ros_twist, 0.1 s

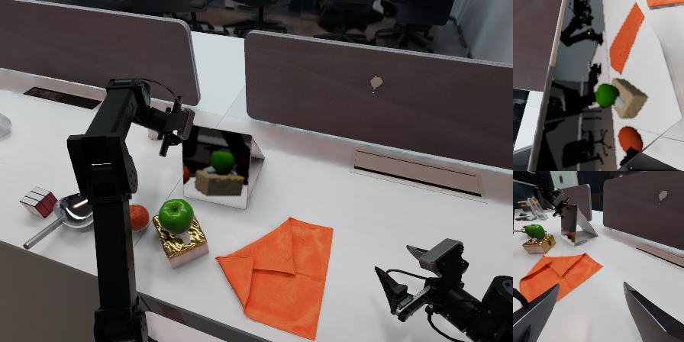R 271 -158 155, 64 72 -27, 75 -67 -1, 87. L 511 388 140, 43 -64 -64, -83 -1 -55, 29. Camera -72 19 697, 66 21 -73, 30 -95 0

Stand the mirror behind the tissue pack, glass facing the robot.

right_twist: {linear: {x: 0.000, y: 0.000, z: 0.000}, angular: {x: 0.00, y: 0.00, z: 0.00}}
right_gripper: {position: 0.088}
left_twist: {linear: {x: 0.001, y: 0.003, z: 0.005}, angular: {x: 0.00, y: 0.00, z: 0.00}}
left_gripper: {position: 0.030}
